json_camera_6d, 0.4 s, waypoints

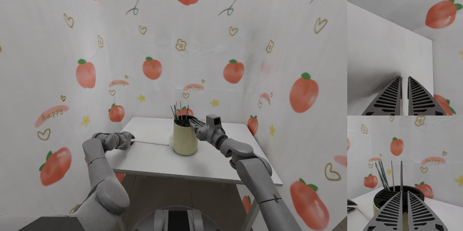R 103 31 780, -40 -33 85, 91 -18 36, 10. L -271 162 927, 9 15 98, 14 -98 14, 16. Base. Camera 594, 0 -89 -46
{"right": {"position": [0.103, 0.031, 0.780], "rotation": [-0.035, -0.927, -0.375, 0.915, -0.181, 0.362], "gripper": 0.010}, "left": {"position": [-0.271, 0.162, 0.927], "rotation": [-0.987, -0.122, 0.105, 0.136, -0.980, 0.142], "gripper": 0.016}, "base": [0.000, 0.000, 0.000]}

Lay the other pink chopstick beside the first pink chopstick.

{"right": {"position": [0.103, 0.032, 0.780], "rotation": [-0.037, -0.927, -0.374, 0.916, -0.181, 0.358], "gripper": 0.009}, "left": {"position": [-0.273, 0.155, 0.918], "rotation": [-0.988, -0.115, 0.104, 0.129, -0.981, 0.142], "gripper": 0.018}, "base": [-0.001, 0.000, 0.000]}
